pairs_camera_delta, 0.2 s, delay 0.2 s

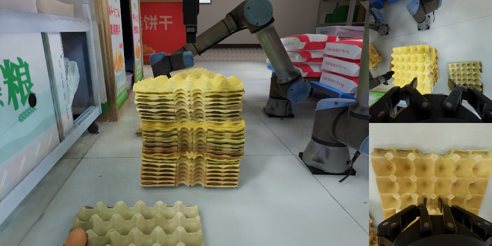R -58 -10 1287, 20 94 28, 24 -32 91, 36. L 17 -202 625, 4 83 56, -5 56 -82, 87. Camera 453, 0 -94 -33

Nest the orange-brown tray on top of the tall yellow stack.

R: position x=+0 y=+11 z=+4 rotation rx=-0.1 ry=+0.0 rz=-0.1 grip=-3 | L: position x=+0 y=+0 z=+0 grip=+1
